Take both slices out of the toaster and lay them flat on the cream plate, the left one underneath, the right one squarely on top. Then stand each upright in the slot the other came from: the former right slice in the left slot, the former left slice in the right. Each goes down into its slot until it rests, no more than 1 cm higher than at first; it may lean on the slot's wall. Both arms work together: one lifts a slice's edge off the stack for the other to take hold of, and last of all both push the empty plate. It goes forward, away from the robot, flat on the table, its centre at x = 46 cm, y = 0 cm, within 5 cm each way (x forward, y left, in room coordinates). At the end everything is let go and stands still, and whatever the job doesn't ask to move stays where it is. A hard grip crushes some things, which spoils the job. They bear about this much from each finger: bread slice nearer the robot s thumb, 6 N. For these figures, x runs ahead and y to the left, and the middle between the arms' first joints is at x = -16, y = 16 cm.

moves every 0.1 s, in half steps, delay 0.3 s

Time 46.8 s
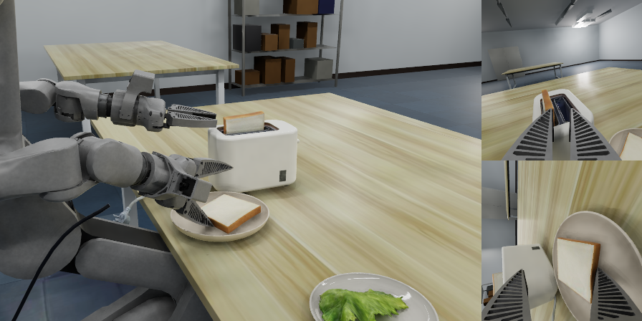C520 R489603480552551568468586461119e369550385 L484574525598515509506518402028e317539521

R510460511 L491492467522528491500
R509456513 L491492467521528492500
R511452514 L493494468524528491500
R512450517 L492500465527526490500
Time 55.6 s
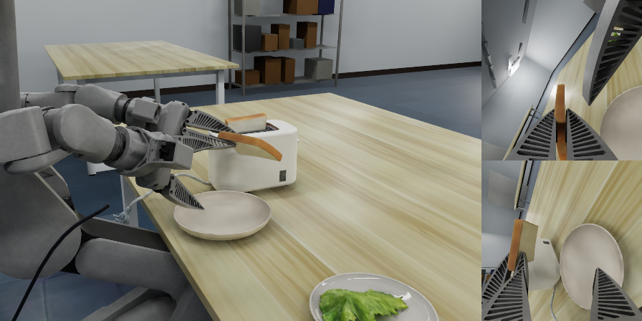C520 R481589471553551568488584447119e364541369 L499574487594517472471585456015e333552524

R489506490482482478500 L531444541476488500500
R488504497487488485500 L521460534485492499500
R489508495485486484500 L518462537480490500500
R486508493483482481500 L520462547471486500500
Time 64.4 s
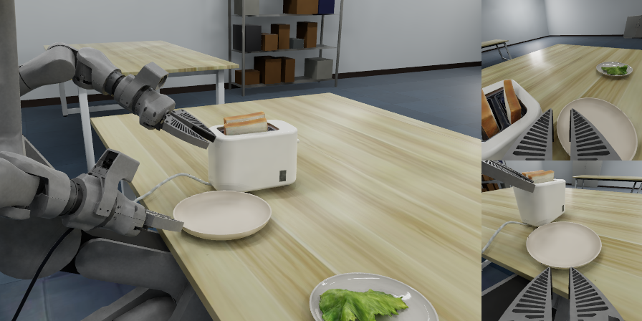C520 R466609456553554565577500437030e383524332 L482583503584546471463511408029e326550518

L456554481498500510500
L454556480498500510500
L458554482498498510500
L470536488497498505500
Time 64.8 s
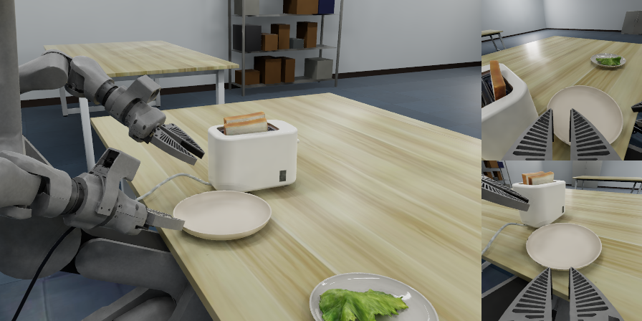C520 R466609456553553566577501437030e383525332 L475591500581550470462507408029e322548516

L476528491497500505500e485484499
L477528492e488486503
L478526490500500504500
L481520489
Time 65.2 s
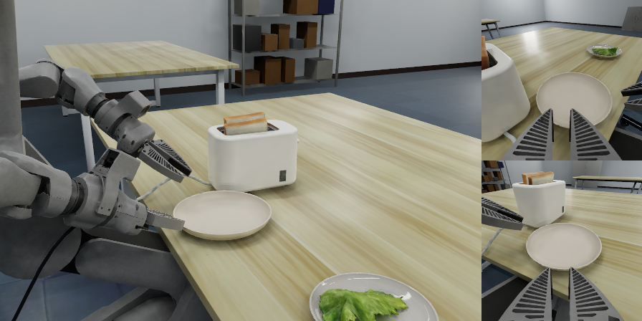C520 R466609456553553566577501437030e384525332 L467601497578554470462503407029e317544513

L486516493498500504500
L489514495
L491510496
L492508494499500502500
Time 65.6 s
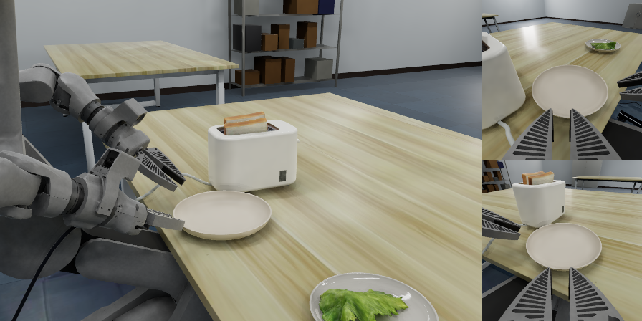C520 R466609456553553566577501437030e384525332 L464605495577556470463502407029e315542513

Re510498494 L494506495
Re510498494 L493508497
L493508497
L495506497501500503500
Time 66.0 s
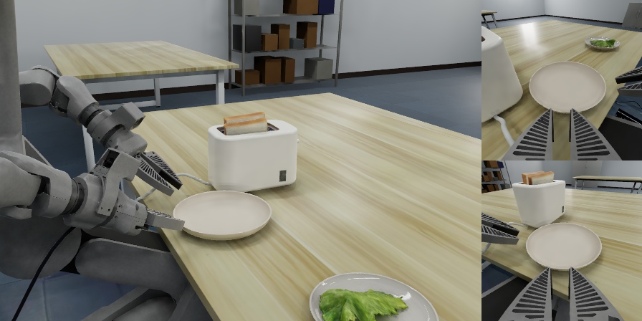C520 R466609456553553565577501436030e384525332 L462608495576557469463501407029e315541513

hold
hold
hold
hold
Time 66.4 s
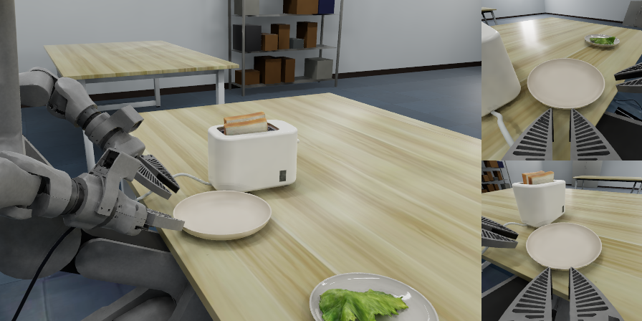C520 R466609456553553566577501437030e385525332 L461609494576558470463500407029e314541512

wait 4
R507520503 L505518498
R515540505 L511536496
R528532511 L520532496
R532518517 L529520494
R541508515500502500500 L545510495499496497500
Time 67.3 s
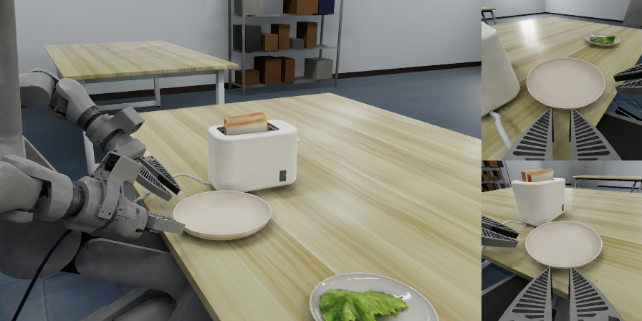C520 R467612456553554565577501436030e385526333 L462611494576558470463500407029e315542513

R551504509500504500500 L553506496499494497500
R565502502501506498500 L564502500498490495500
R575500496502510496500 L572498501497486492500
R555500497501508498500 L550498502498490495500
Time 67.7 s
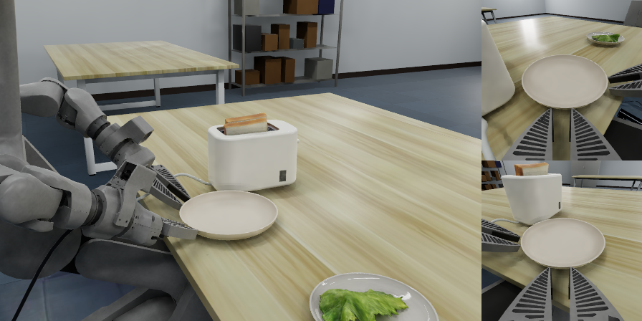C520 R475615459554553565576501435030e388534336 L470615491577557471464500407029e322548513

R555500497501508498500 L550498502498490495500
R570502493501510498500 L564502500499488493500
R556500493501506498500 L550502502498490495500
R555498495501506498500 L552498502496490494500
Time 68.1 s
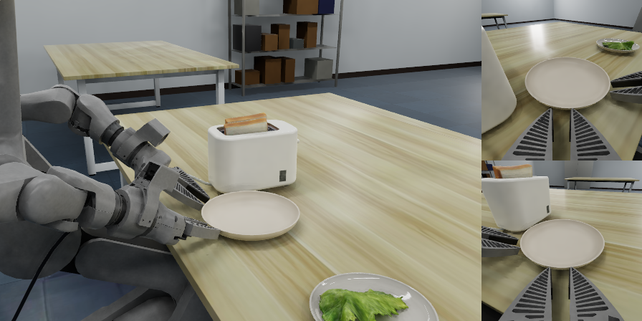C520 R485615459558552563573502431030e390540340 L480615491581554475470501404029e328554510

R567502494501510498500 L565498498497488492500e545526490
R555500495500508496500 L552496498498492495500e536520495
R558498494500508496500 L552496498499492493500
R568500492501510498500 L563500497498488490500
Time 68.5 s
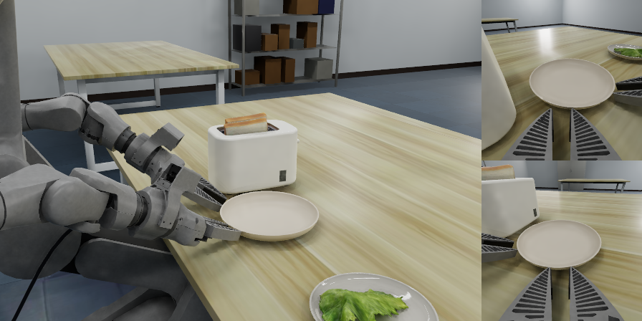C520 R498615459562550560568502427030e393545344 L493616491585550482479501402029e336560506

R554500493501508498500 L550500497497492492500
R559498492502508496500 L552498498497492492500
R570500491502510496500 L566498496498488490500
R556496493502508496500 L553496496499492493500
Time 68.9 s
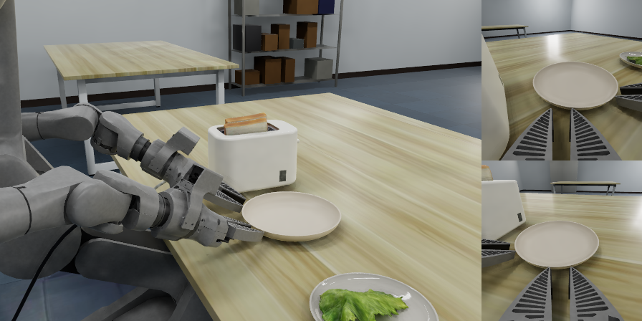C520 R508615458566549557565502424030e396550348 L502616491588546487485501401029e343564504

R554496494501508498500 L550496497499492493500
R557500492501508498500 L554498499500490491500
R557498492500508496500 L551498495497492492500
R534498494 L530498497498496495500
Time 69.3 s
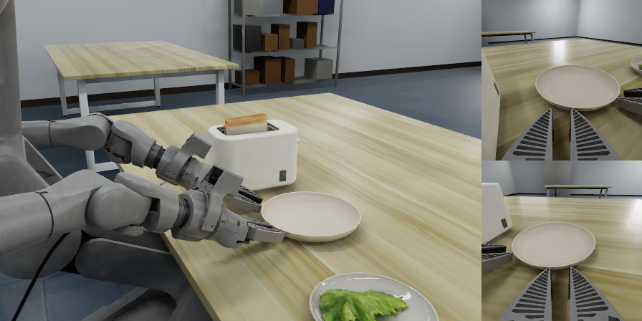C520 R519615458570547554560502420030e400555353 L514616490591540493492501400029e352567500

R528498498 L526496497500496496500
R529500496500504500500 L526498497499496497500
R526500497 L526498497497496496500
R522500495501504498500 L523498498
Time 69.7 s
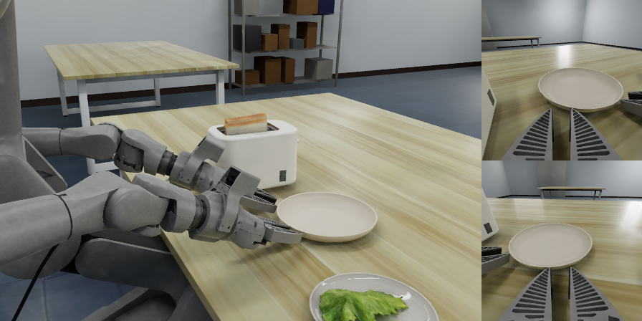C520 R527615457573545551557501418030e404558356 L521616490593537497496501400029e358568498

R520502494 L518498495499498497500e516502503
R518498495 L515498496499498497500
R514496498 L512500497499498497500
R514498498500502500500 L511500496
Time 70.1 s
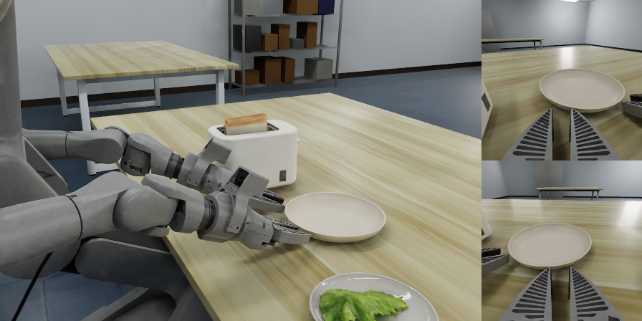C520 R531616456574545550555501417030e406559358 L526615490594535499499501400029e361569497

R514500498 L511498496499498497500
R513500495 L512498497
R509502495 L508500497
R506502496 L504500497
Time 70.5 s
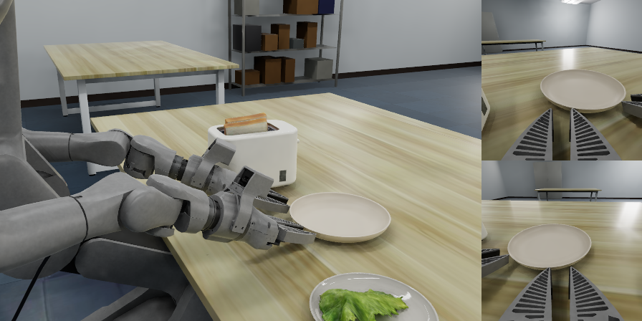C520 R533615457575544550555501417030e407560359 L527615490594534500500501400029e363569497

R504502497
R502502496
R502502496
R502502496
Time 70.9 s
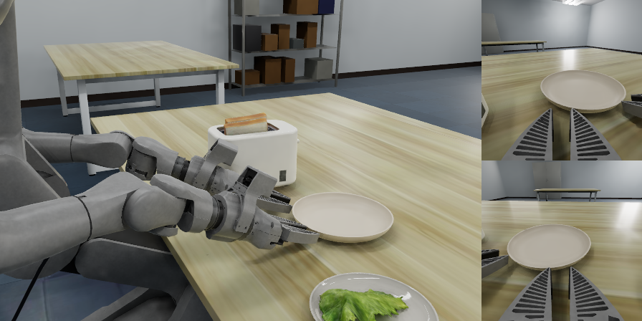C520 R535615456575544549555501416030e407561359 L529615490594533500500501400029e364569497

hold
hold
hold
R486474491501502498540 L485476499498500499540
R475448484501502498540 L470452499498500499540
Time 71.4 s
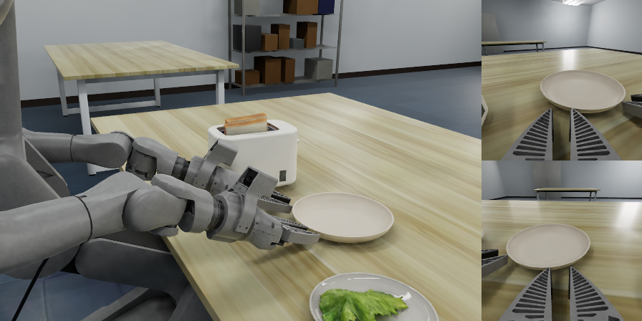C520 R535615456575545549555501416030e407560359 L529615489594533500500501400029e363569496

R466442479500500500522 L459446498499500502522
R462442478 L455448496
R461444479 L455448496
R461444479 L455448496
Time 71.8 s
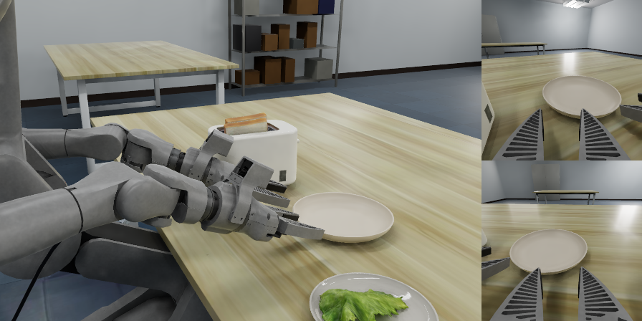C520 R533608454576543549554501416067e405558357 L526608490595532501501500400066e360569496

R475468488 L470472497
R486494496 L487496498
R496502498 L495506497
L496504498
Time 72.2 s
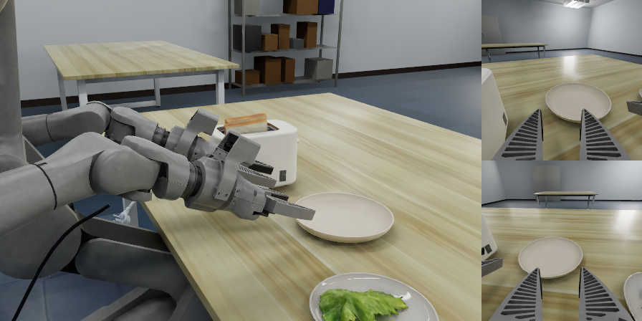C520 R526596450575544549554501416069e400554351 L518596490595532501501500400068e353567494

L496504498
L496504498
L498504499
hold
hold
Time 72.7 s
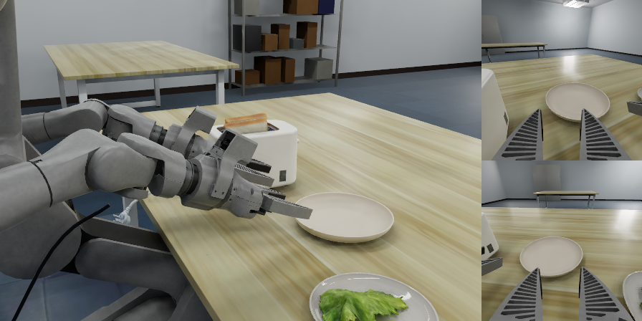C520 R526596450575544549554501416069e399553350 L517597489594533501501500400068e352567494

hold
hold
hold
hold
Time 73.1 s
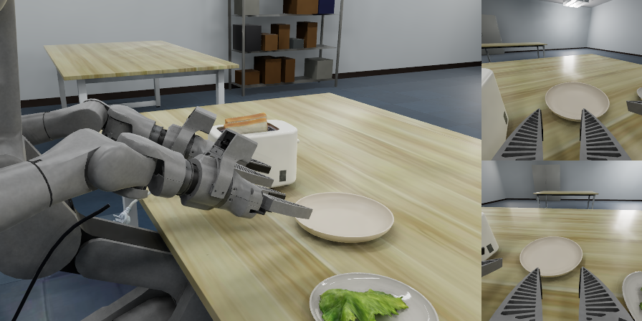C520 R526596450575544549554501416069e399553350 L517597489594533500501500400068e352567494

hold
hold
hold
hold
